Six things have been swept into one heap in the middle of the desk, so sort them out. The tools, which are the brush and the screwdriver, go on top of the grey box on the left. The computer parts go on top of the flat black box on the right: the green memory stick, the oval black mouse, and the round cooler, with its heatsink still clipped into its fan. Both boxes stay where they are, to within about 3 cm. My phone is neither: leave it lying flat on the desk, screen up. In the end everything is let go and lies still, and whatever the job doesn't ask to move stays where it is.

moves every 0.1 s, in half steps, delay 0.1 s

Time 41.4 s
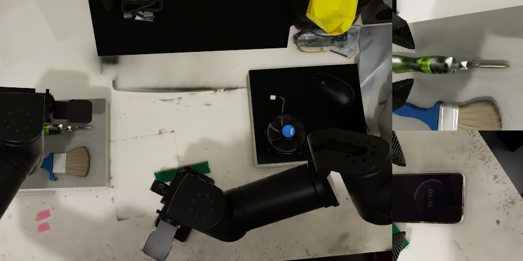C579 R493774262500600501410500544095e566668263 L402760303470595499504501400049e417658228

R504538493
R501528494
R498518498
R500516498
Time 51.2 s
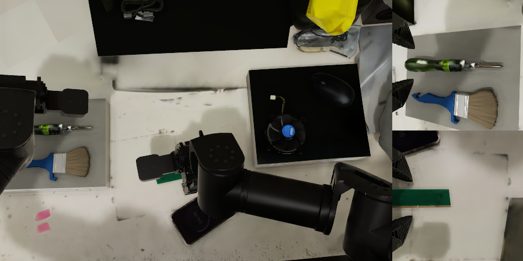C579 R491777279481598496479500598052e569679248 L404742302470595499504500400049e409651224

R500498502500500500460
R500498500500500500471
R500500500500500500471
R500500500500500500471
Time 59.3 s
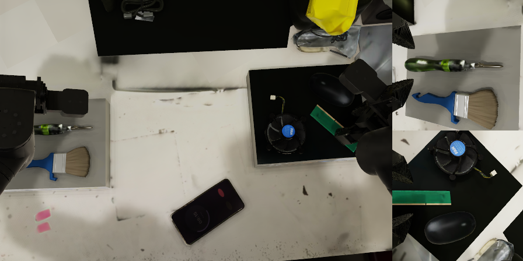C579 R583747305485598513567500574049e609680223 L404742303470595499504500400049e409651224

done
